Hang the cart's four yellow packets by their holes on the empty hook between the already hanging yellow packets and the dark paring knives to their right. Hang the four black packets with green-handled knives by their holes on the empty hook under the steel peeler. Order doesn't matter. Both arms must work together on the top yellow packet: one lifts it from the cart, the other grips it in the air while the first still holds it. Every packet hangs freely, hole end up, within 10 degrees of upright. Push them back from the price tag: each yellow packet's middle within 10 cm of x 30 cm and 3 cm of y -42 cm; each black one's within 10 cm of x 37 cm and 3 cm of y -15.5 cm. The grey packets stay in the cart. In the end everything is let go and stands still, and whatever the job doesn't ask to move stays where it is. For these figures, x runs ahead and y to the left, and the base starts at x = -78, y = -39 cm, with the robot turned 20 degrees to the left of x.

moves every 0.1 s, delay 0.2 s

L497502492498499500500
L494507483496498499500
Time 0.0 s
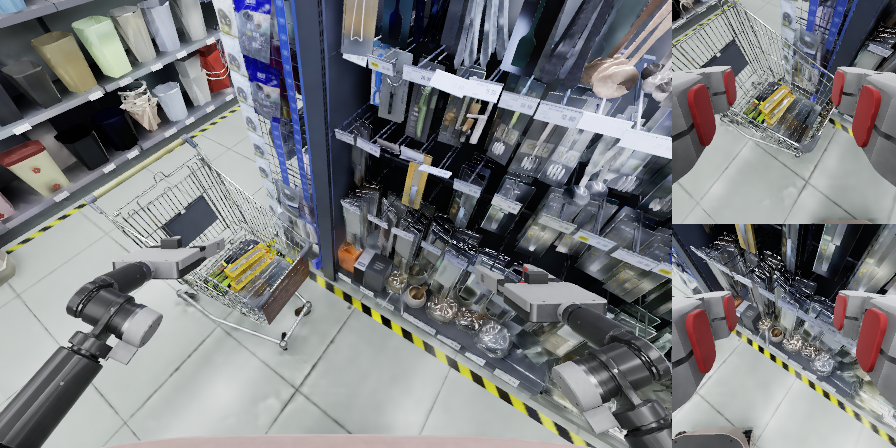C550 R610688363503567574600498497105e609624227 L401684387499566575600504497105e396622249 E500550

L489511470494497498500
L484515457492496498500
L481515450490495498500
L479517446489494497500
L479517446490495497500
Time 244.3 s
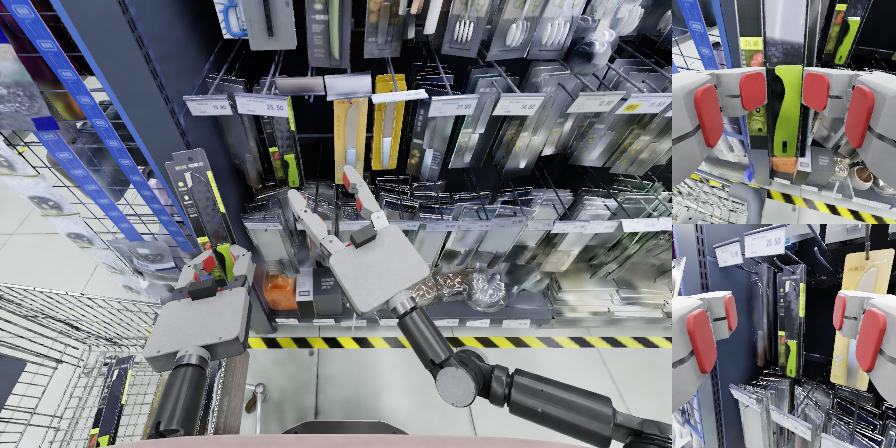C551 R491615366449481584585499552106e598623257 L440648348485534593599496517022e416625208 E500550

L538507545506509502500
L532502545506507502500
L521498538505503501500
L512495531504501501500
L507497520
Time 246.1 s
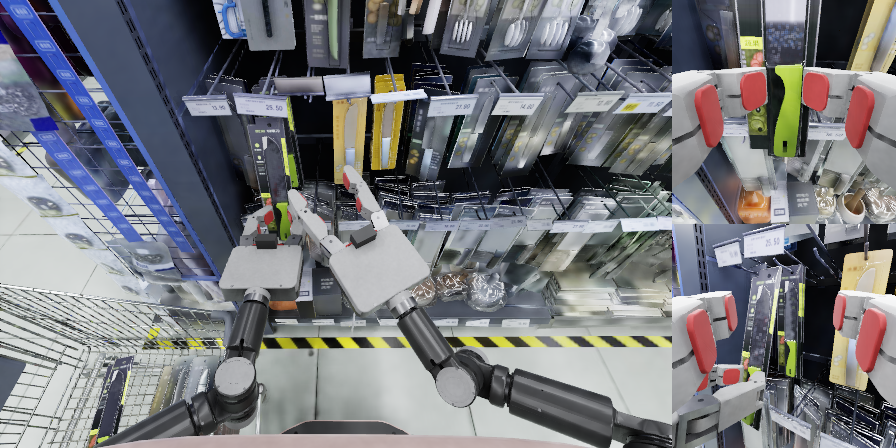C551 R491615366449481584585499552106e598623257 L463650380500521598600501500022e418626241 E500550

L501480504
L501486507e500499509
L500492509e497499513
L501498510
L500501509
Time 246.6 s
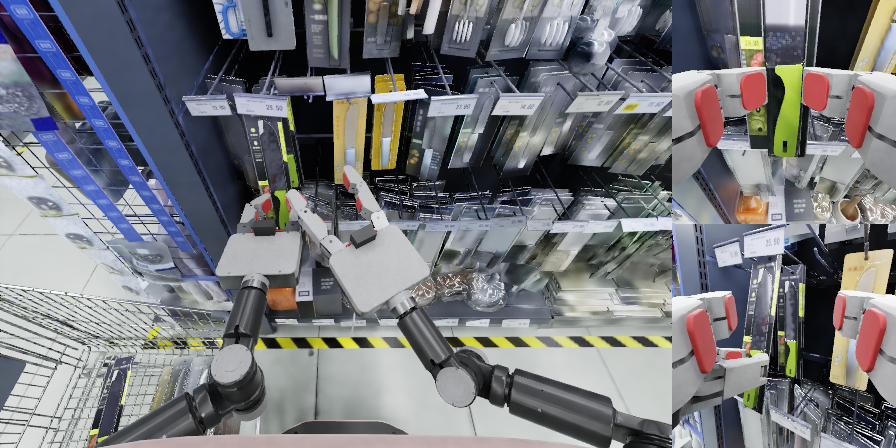C551 R491615366449481584585499552106e598623257 L464641382499521598600499501022e420626241 E500550

L500502507
L500501505
L500501503
hold
Le496500504
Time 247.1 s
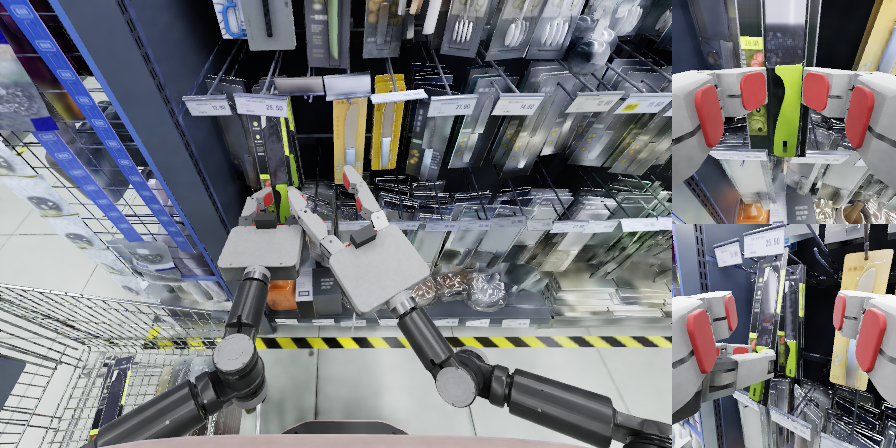C551 R491615366449481584585499552106e598623257 L464641386500520598600500500022e419625245 E500550

Le496500504
hold
hold
hold
hold
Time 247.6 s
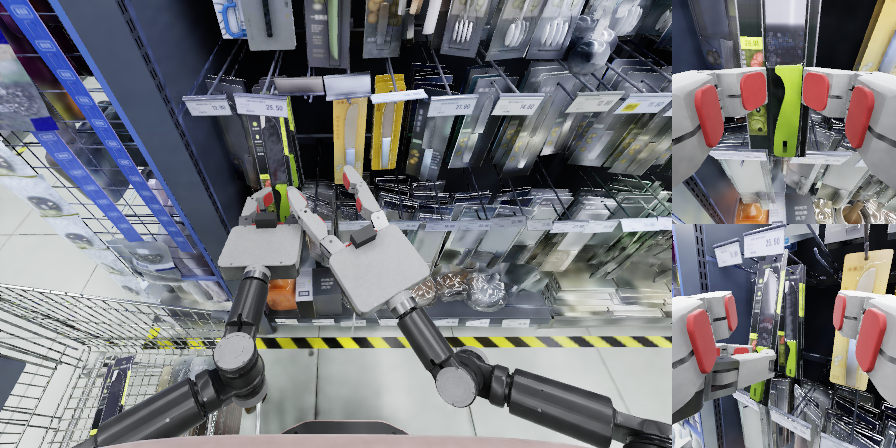C551 R491615366449481584585499552106e598623257 L464641386499520598600500501022e419625247 E500550

L500501502
L500502504
L500504510
L500505515
L499503521
L499501525
L499500526
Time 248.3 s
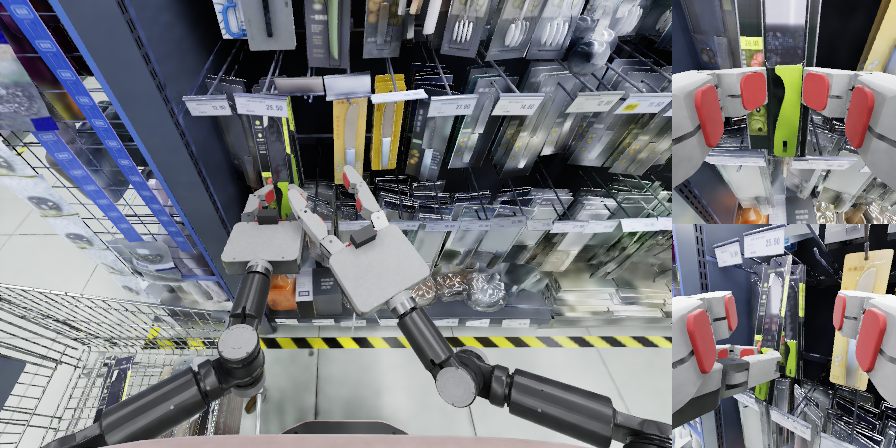C551 R491615366449481584585499552106e598623257 L464643391500520598600500500022e419623251 E500550

L499499526e497487527
L499499518e496490521
L501497511
L499499505
hold
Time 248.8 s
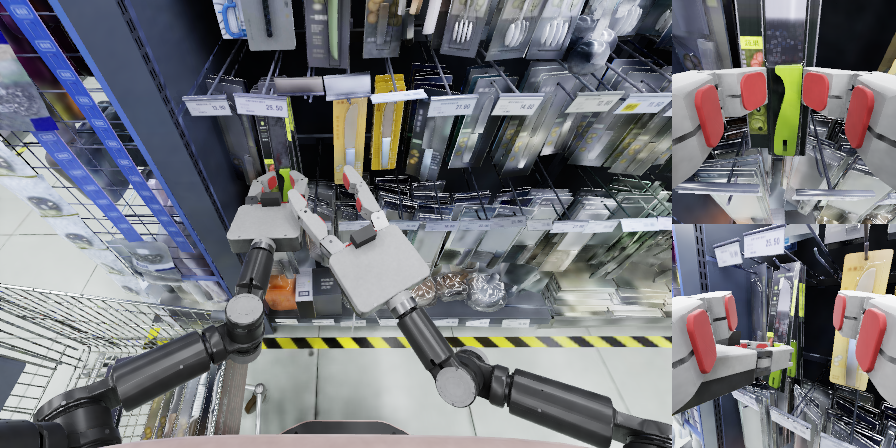C551 R491615366449481584585499552106e598623257 L463643403499521598600500501022e419618262 E500550

hold
hold
hold
L500500500500500501537
L500500499500500501537
L500500497500500500509
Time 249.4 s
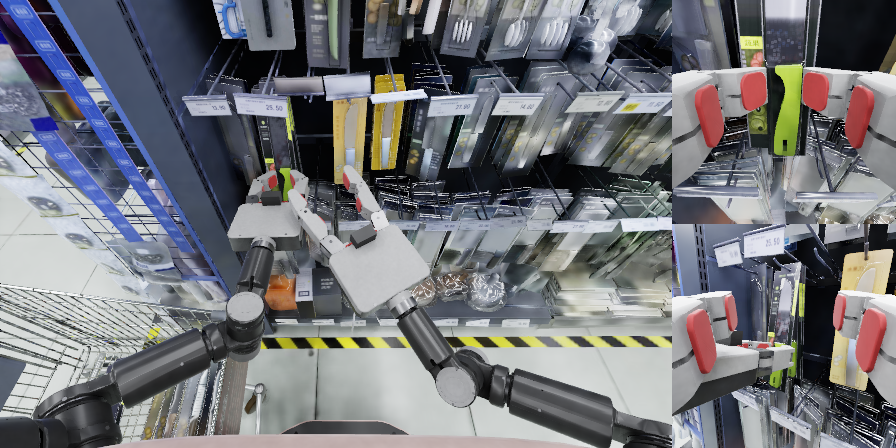C551 R491615366449481584585499552106e598623257 L464643404500520598600500500035e419618263 E500550

L500500495
L496502481
L492504468
L485508452499500501505
L480509441498499501500
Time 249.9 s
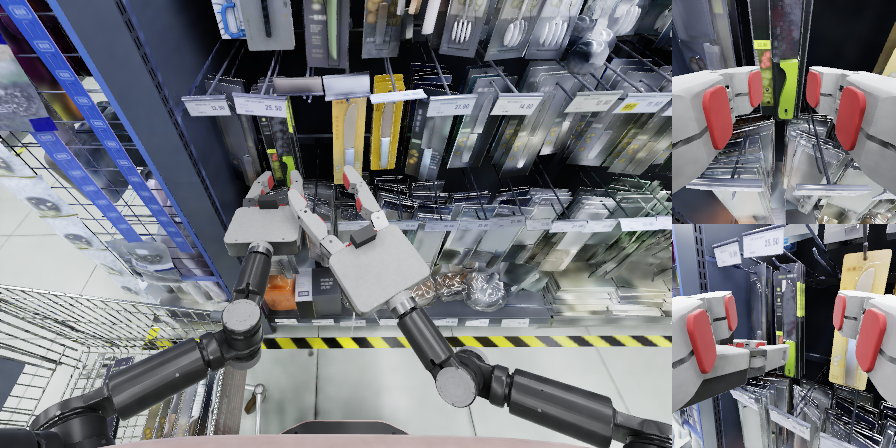C550 R489612367450481585586499551106e594620256 L461639400501520598600500499055e414617260 E500550

L471511438494496499540
L463510439491493499540
L459509441490491499523
L458509442489491498511e512498442
L458508443489491498500e516493442
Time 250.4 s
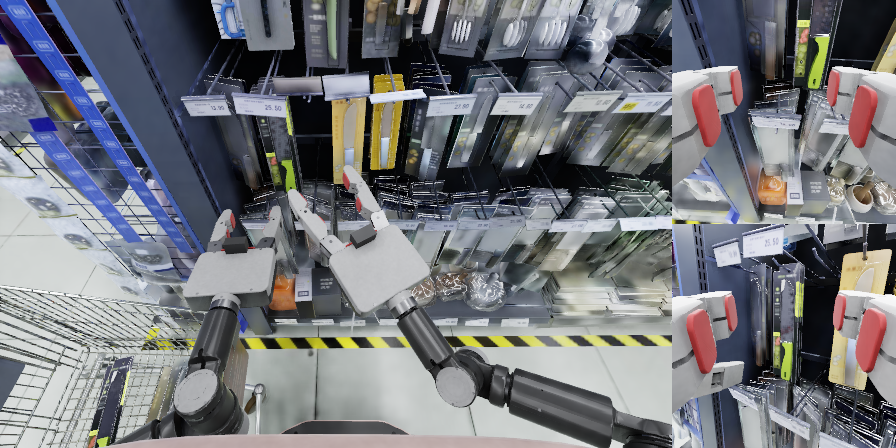C550 R489612367450481585586499551106e594620256 L445642370493528596600501507100e408625234 E500550

L456509442488490498500
L458512442488490498500
L459514444489490498500
L458520447489488498500e515481458
L458527449489487498500e518479462
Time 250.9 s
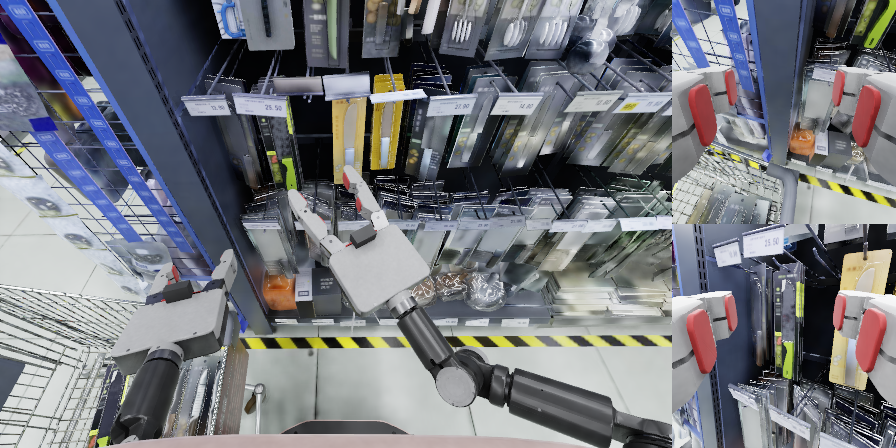C550 R489612367450481585586499551106e594620256 L419647336476550583596501527106e413621206 E500550

L458537451489485498500
L460541455489484498500
L461544460489485498500
L461547464490486497500
L455546469489490496500
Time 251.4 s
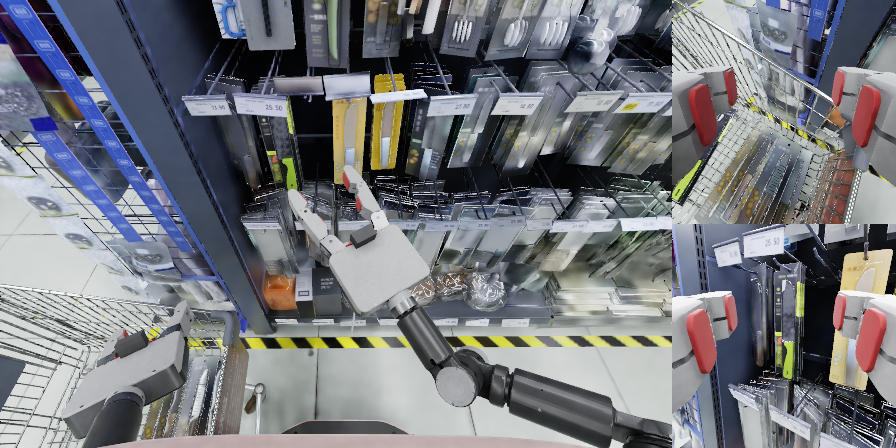C551 R491615366449481584585499552106e598623257 L399669309457566562585506553106e421618192 E500550

L450545473488494495500
L445540481488500493500
L440537488487506492500e438500509
L436532496488511491500e411483512
L432528498488514490500
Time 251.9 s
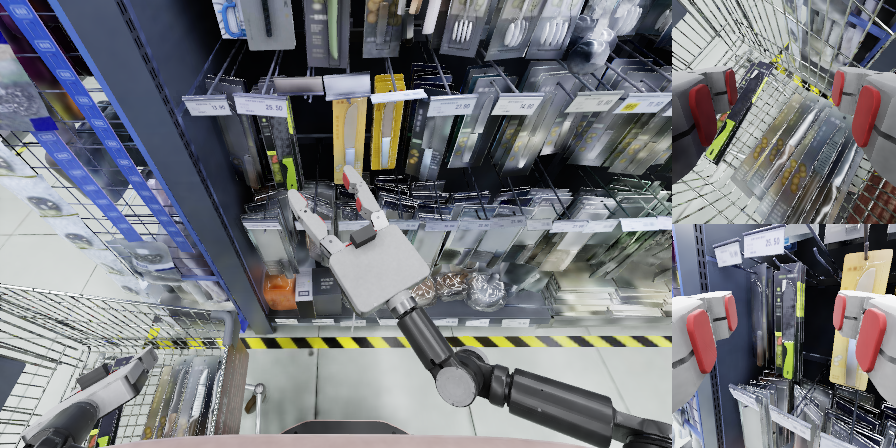C551 R491616365449482584585500552106e598623257 L376693296461582543581509558106e411617193 E500550

L427526501488515489500e393465523
R500503499 L424527502488516489500e396457535
R500505499 L436517506491512491500e421460534
R500504500 L448507508495507493500e446468531
L473500505498503498500e477484515
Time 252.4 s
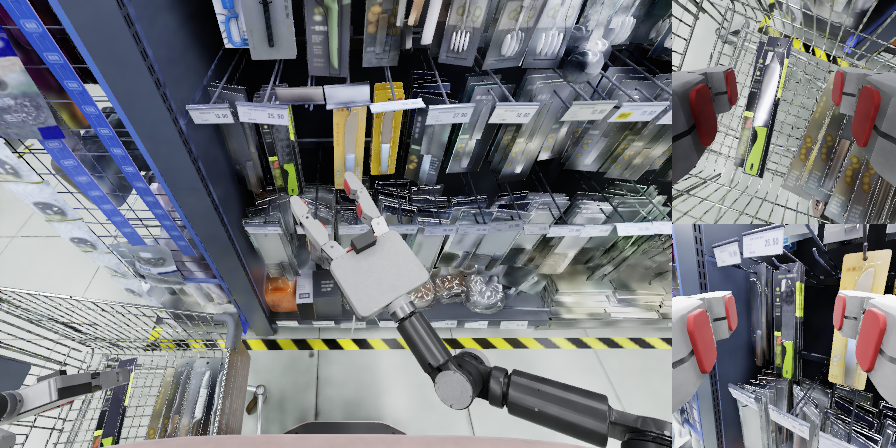C550 R490616368450482584586499551106e595619259 L347710297486594531594503534106e367607204 E500550

L493499501
hold
hold
hold
hold
